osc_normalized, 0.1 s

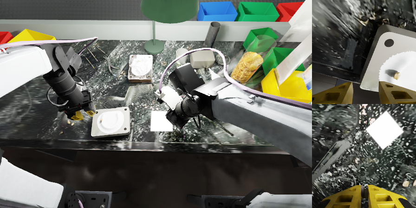R 282 -54 69, 21 27 -94, 77 -64 -1, 6. L 274 258 83, -17 -6 -98, 41 -91 -2, 25. Camera 56 -1 559, 49 2 -87, 3 -100 -1

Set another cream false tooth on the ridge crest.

[-0.015, 0.082, 0.007, -0.001, -0.001, 0.040, 0.96, 0.001, 0.045, -0.007, 0.003, -0.013, 0.045, 0.46]
